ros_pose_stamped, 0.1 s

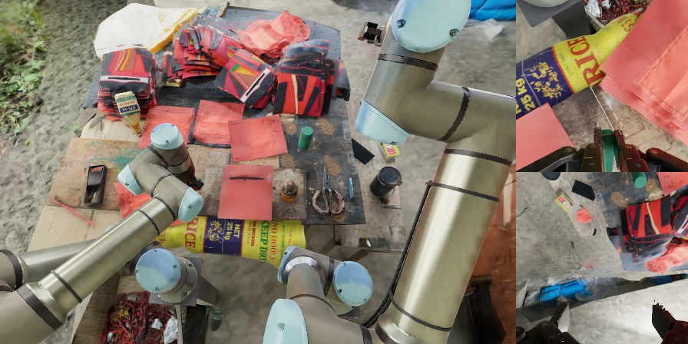R 423 -273 660, 72 -26 -64, 33 94 -1, 87. L 296 246 149, 1 -1 -100, 50 87 0, 15. Camera -118 -14 1054, 48 3 -88, 6 -100 0
right_pose: {position: {x: 0.4234, y: -0.2730, z: 0.6604}, orientation: {x: 0.150, y: 0.894, z: -0.074, w: 0.416}}
right_gripper: {position: 0.0868}
left_pose: {position: {x: 0.2959, y: 0.2460, z: 0.1493}, orientation: {x: 0.260, y: 0.966, z: -0.002, w: 0.004}}
left_gripper: {position: 0.0149}

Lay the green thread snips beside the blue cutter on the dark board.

right_pose: {position: {x: 0.4236, y: -0.2729, z: 0.6606}, orientation: {x: 0.151, y: 0.894, z: -0.075, w: 0.416}}
right_gripper: {position: 0.0876}
left_pose: {position: {x: 0.3098, y: 0.1683, z: 0.1612}, orientation: {x: 0.223, y: 0.975, z: 0.003, w: 0.003}}
left_gripper: {position: 0.0005}
